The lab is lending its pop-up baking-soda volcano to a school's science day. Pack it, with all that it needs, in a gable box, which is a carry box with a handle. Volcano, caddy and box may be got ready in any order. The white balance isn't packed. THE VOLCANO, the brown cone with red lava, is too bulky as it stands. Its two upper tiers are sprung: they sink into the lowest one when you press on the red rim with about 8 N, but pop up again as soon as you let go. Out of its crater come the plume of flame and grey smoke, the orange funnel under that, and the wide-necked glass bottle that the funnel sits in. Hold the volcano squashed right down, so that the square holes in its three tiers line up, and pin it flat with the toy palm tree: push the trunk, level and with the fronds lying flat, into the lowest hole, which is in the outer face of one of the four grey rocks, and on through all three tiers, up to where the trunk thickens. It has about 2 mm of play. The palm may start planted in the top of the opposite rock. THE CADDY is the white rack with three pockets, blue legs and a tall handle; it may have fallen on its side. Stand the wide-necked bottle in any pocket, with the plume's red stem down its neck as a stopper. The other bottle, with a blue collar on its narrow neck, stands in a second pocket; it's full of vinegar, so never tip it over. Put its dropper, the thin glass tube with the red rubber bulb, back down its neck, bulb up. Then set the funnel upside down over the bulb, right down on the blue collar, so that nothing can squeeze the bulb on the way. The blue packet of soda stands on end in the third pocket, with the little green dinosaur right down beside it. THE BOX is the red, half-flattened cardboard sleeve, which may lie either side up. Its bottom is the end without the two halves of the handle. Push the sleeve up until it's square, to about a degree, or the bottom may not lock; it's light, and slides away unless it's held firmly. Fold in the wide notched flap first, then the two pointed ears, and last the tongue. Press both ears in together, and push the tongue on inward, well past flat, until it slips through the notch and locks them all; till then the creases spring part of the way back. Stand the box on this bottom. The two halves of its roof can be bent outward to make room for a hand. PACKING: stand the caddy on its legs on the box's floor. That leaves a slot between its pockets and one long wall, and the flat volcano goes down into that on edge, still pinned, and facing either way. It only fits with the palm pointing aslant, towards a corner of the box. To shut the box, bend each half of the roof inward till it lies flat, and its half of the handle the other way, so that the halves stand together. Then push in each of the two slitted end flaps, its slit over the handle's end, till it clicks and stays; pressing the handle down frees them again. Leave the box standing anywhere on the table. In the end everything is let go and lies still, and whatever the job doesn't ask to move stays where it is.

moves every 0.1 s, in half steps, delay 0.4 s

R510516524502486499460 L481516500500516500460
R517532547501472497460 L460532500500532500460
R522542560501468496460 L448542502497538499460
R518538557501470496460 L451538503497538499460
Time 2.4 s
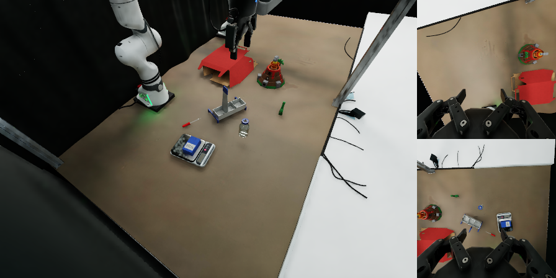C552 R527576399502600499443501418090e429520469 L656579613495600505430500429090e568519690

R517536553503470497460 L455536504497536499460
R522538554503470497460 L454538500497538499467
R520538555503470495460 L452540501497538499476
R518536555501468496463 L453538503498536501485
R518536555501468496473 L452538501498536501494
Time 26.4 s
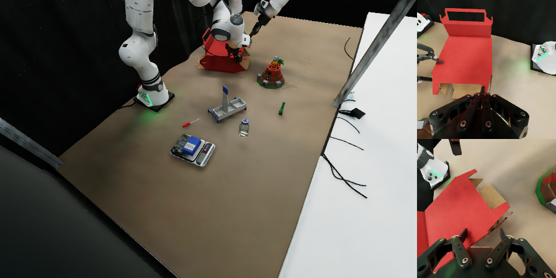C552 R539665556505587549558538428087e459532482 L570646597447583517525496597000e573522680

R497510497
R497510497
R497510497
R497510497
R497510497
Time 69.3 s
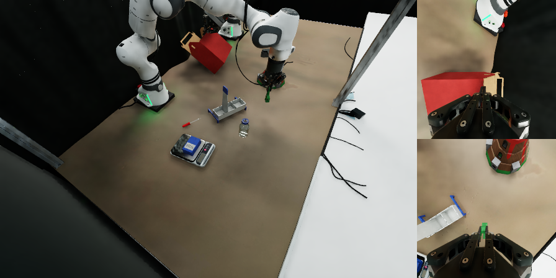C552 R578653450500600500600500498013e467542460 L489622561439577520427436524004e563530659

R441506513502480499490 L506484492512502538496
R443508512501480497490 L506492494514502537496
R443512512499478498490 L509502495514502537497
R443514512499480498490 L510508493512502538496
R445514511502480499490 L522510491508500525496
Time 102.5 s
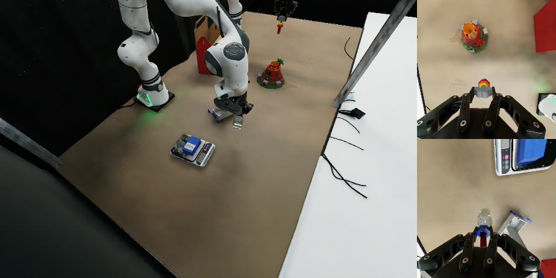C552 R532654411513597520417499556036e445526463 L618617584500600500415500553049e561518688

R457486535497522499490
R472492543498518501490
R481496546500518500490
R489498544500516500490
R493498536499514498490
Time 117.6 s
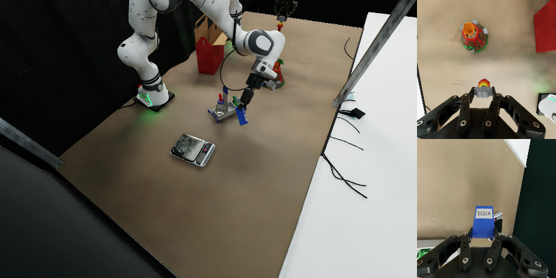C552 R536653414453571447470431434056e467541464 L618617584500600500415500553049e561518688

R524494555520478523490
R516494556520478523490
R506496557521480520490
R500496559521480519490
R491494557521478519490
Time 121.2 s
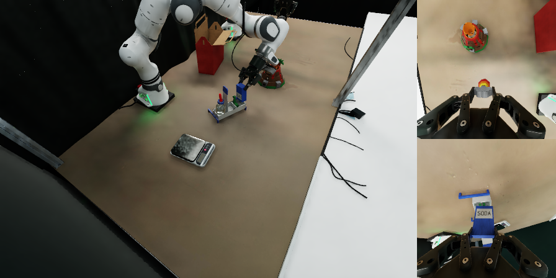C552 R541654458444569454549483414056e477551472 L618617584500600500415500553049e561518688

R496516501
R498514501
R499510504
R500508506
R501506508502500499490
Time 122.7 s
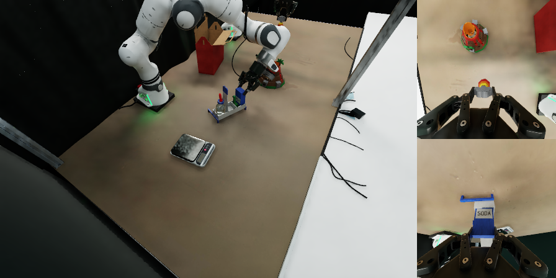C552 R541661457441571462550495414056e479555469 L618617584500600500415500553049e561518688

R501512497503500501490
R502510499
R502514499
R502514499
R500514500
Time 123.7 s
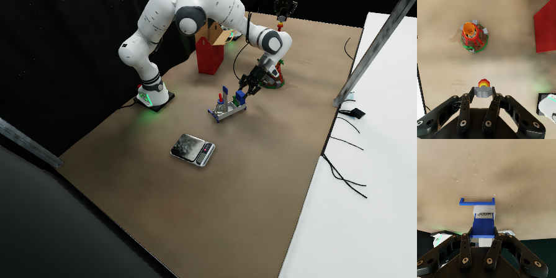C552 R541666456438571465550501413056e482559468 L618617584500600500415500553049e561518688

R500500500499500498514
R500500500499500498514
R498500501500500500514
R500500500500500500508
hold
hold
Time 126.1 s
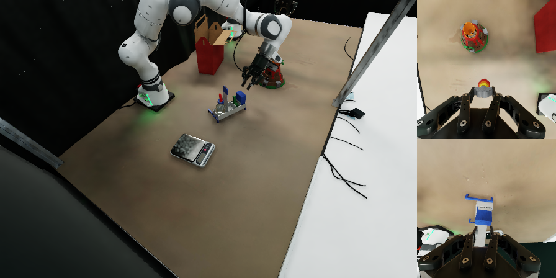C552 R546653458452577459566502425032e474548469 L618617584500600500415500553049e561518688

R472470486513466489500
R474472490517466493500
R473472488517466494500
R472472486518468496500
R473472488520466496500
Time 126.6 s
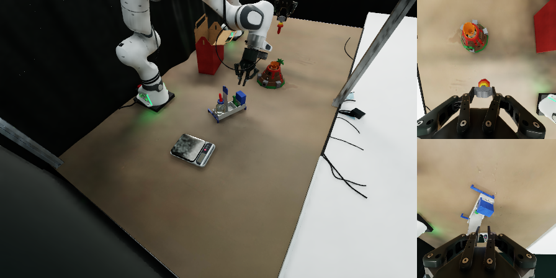C552 R540645454474587457587501450024e453530471 L618617584500600500415500553049e561518688

R472470490519466494500
R471470488517468494500
R471472488518468496500
R475472489520466498500
R475474487518466498500
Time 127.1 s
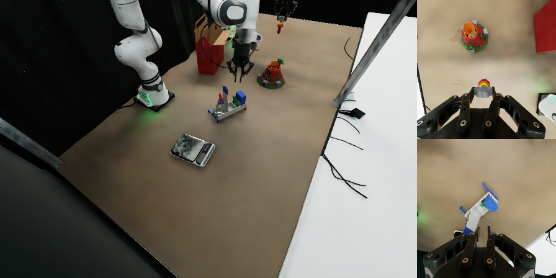C552 R535637451491594466598502481024e434520479 L618617584500600500415500553049e561518688

R474478490519466500500
R475494493518468503500
R475504489518470503500
R475512489514472504500
R479512492511478503500
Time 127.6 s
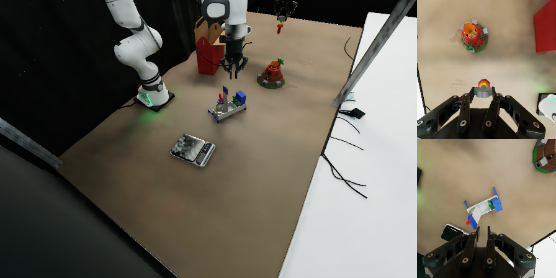C552 R528630448502598480599501513024e421518487 L618617584500600500415500553049e561518688

R482510495509482503500
R489506499506490500500
R493504498506494500500
R491506499506490500500
R488508495507488502500
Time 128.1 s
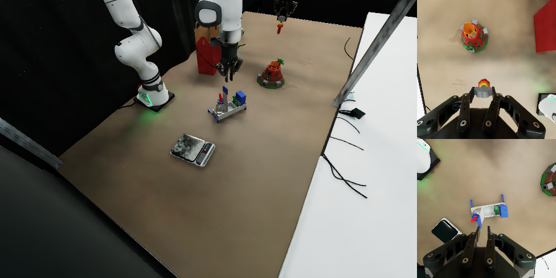C552 R523631445502600493593501537024e418517487 L618617584500600500415500553049e561518688

R488508495507488502500
R491508497507488502500
R496504499504494501500
hold
hold
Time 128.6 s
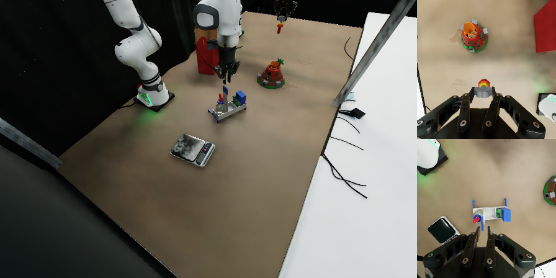C552 R520633444501600498589501546024e418517486 L618617584500600500415500553049e561518688

hold
hold
hold
hold
hold
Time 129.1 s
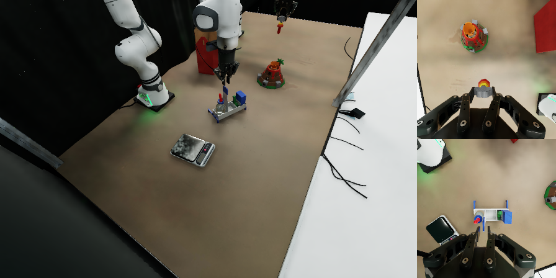C552 R519634444500600500587500550024e418517485 L618617584500600500415500553049e561518688

R496512499
R496524499
R497530499
R501522497
R501514497
R499514498
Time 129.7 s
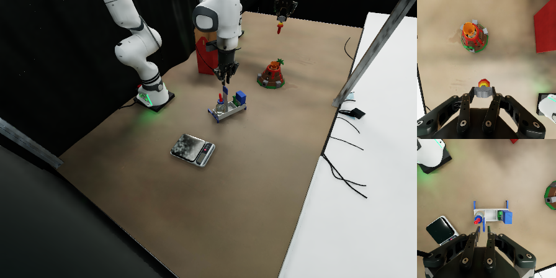C552 R519635444500600500587500549024e418517485 L618617584500600500415500553049e561518688

R500518500
R502518499
R503514497
R501510497
R501506497
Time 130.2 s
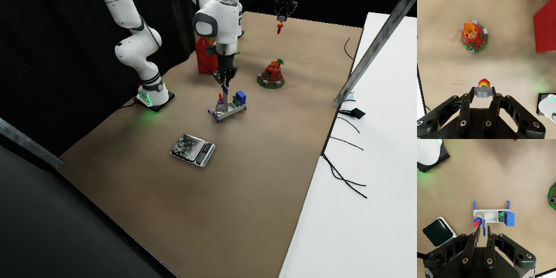C552 R518640444500600501587500549024e420518483 L618617584500600500415500553049e561518688

R501502497500498500476
R501502497500498500476
R501502497500500500479
R500502500500500500490
R500502500500500500494
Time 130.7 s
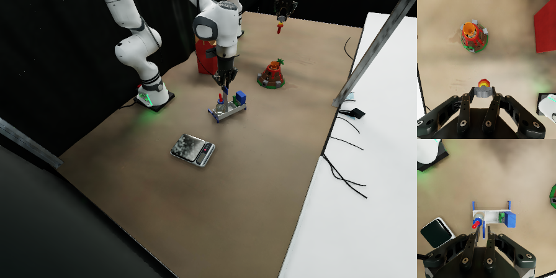C552 R518642444500600501587500550024e421518483 L618617584500600500415500553049e561518688

R500502500500500500494
R500502500500500500494
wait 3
R500474500
R501446502
R500440527500496500494
R498454553500492500494
R496478573500490500494
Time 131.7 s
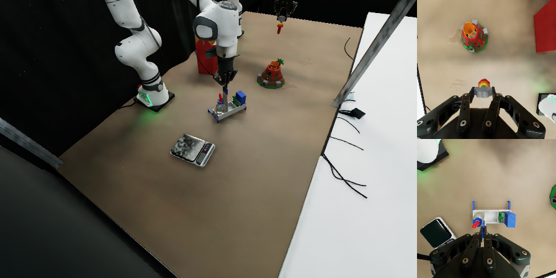C552 R518642444500600501587500550006e421518483 L618617584500600500415500553049e561518688

R497480568499492498494
R496472566501492497494
R495472571502492499494
R497474570500492500494
R499474568500492500494
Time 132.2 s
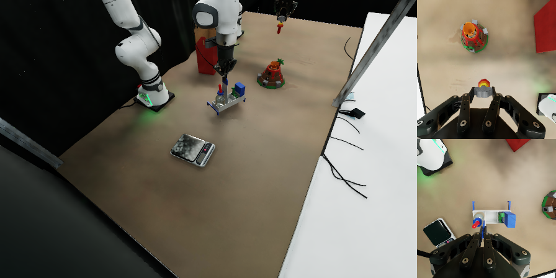C552 R518634454499600500583500555006e415517488 L618617584500600500415500553049e561518688

R499476568500492500494
R501476567500492500494
R506480563499492498494
R509482562501492497494
R514486556502492499494
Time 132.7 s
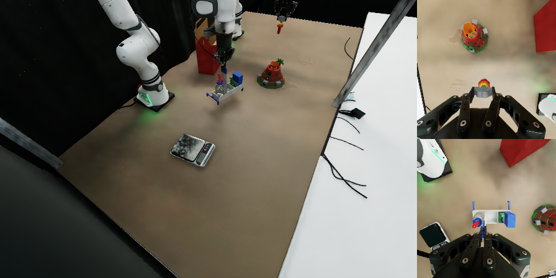C552 R518629472499600501579500562006e409518492 L618617584500600500415500553049e561518688

R520486556500490500494
R526490555500492500494
R527492550500492500494
R530496547500492500494
R536498545500492500494
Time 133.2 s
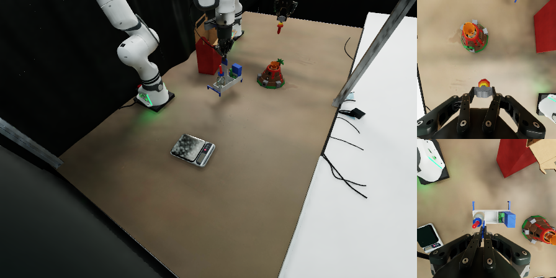C552 R520627488500600501573500568006e407518494 L618617584500600500415500553049e561518688

R541502543499492498494
R543502541499494498494
R546504540499494498494
R548504539500492500494
R550506537500492500494
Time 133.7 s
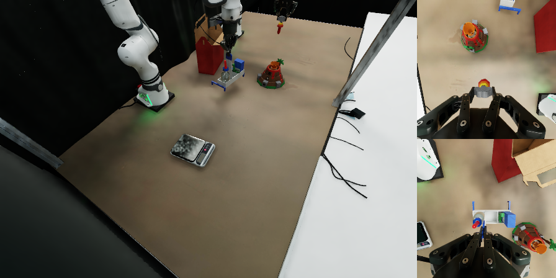C552 R527628501499600501567500574006e416518491 L618617584500600500415500553049e561518688

R549506535498492501494
R550506537497492499494
R550506538499492498494
R545504534500494500494
R538502528500496500494
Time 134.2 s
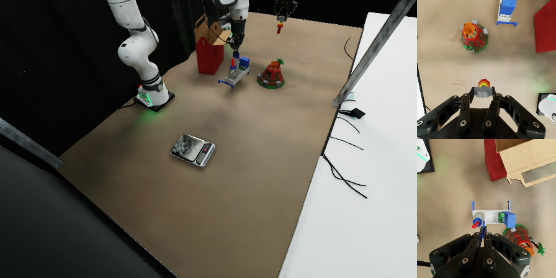C552 R539632511499600501562499579006e430520487 L618617584500600500415500553049e561518688

R530498522498496501494
R516492512
R514492510497498499494
R514492510
R517496513500498500494
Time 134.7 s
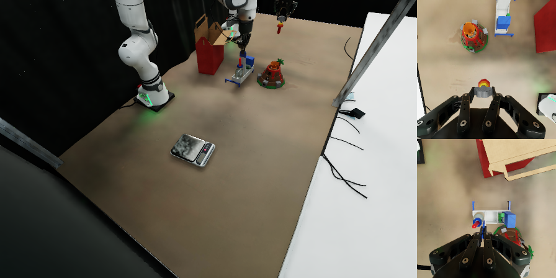C552 R550635520499600501557499582006e444524484 L618617584500600500415500553049e561518688

R516496510
R512492505500498500494
R511492507
R509492510497496499494
R511494509
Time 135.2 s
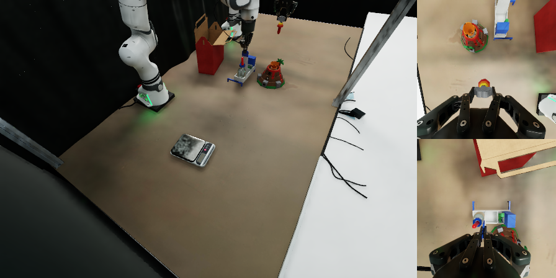C552 R554637523499600501555499583006e449526483 L618617584500600500415500553049e561518688

R507492502
R502490499
R501488497
R502488499
R500488500
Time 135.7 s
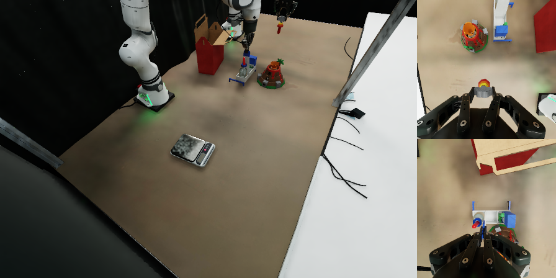C552 R556637525500600501553500585006e452528483 L618617584500600500415500553049e561518688

R500492500
hold
hold
hold
hold
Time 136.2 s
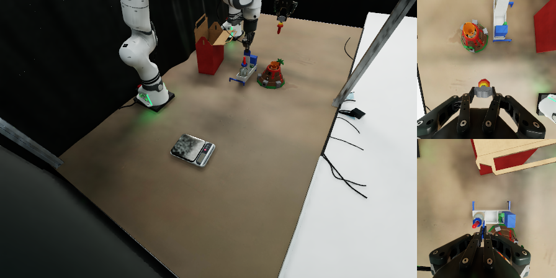C552 R556636525500600500553500585006e452528483 L618617584500600500415500553049e561518688

hold
R500508500
R498518501503500501494
R498518501
R503516501
R502510499
R500512500
R500514500
R502514499
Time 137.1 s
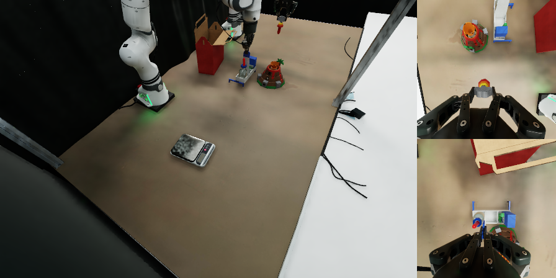C552 R556639525499600501554500584006e453528483 L618617584500600500415500553049e561518688

R502510499
R502506499
hold
hold
hold
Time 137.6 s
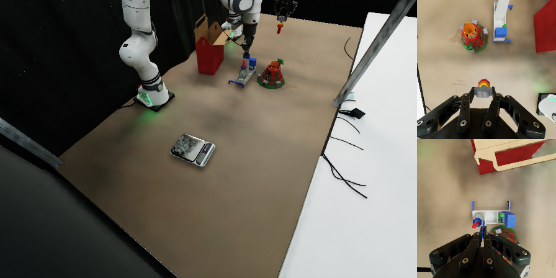C552 R556641525499600501553499585006e454529482 L618617584500600500415500553049e561518688

R500504500
R500506500
R500506500500500500518
R500506500500500500518
R500506500500500500518
R498506501500500500508
R498506501
R497504499
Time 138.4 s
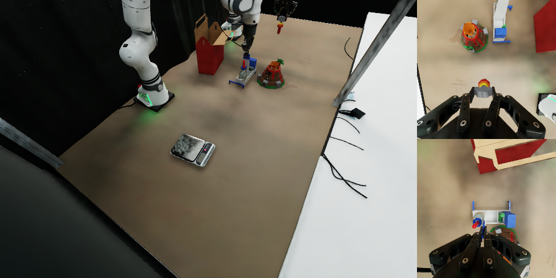C552 R556642525499600501553499585011e454529482 L618617584500600500415500553049e561518688

hold
hold
hold
hold
hold
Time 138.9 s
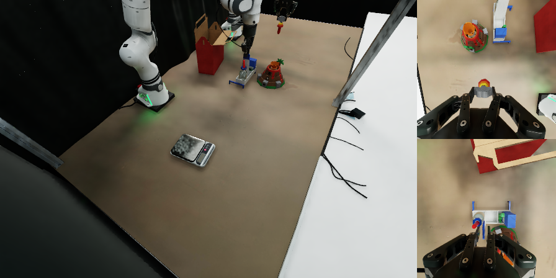C552 R556643525500600501553499585024e454529482 L618617584500600500415500553049e561518688

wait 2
R500470500
R500438500
R504440494509506501540
R510470491517514501540
R521512481527518500540
R527520479531520498538
R525518481533522498528
R524516484531522498519
R525518486531522498509
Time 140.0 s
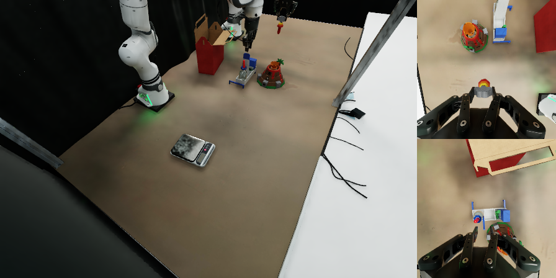C552 R558633523501600509559492580041e450527481 L618617584500600500415500553049e561518688

R525518486532522500500
R526518483532520502500
R526518483533518506500
R529516484533518506500
R531514484533518506500
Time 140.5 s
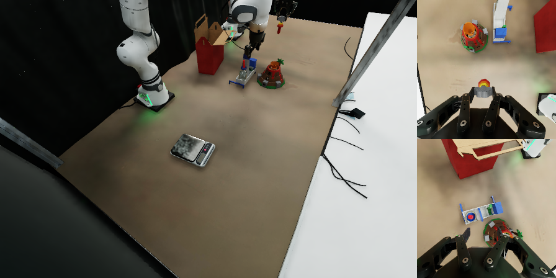C552 R566638518507593536575471560074e453529474 L618617584500600500415500553049e561518688

R527512487533518506500
R529512491533518506500
R532514494534516508500
R533514498535514510500
R537512503537514511500
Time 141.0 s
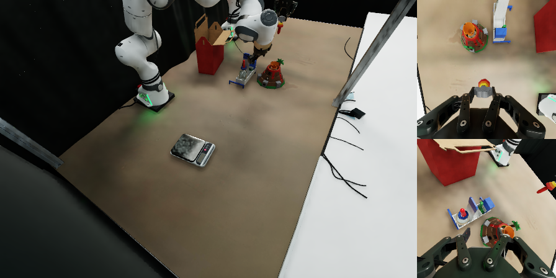C552 R573644512511579560586461535074e460536463 L618617584500600500415500553049e561518688

R537512503535514512500
R535512505535512512500
R536510507535512512500
R538510507533510512500
R535510505531510513500
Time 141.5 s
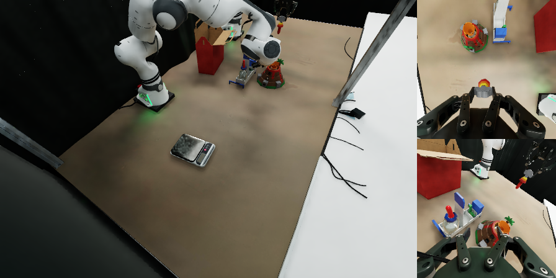C552 R581648511516558580593463508074e468548451 L618617584500600500415500553049e561518688

R535508505529506512500
R533508504529504512500
R533508504529504512500
R533510504529504512500
R520504504517502507500
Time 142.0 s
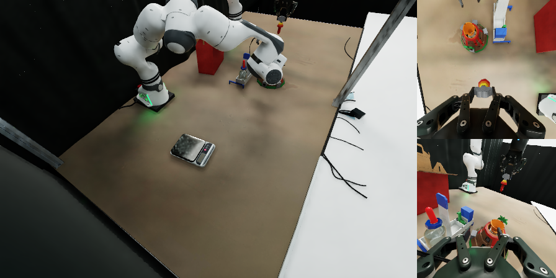C552 R588652512519537591596474490074e475563443 L618617584500600500415500553049e561518688

R520502502513500506500
R518498503515500508500
R520504502517502507500
R512508498511502503500
R511498501509500503500
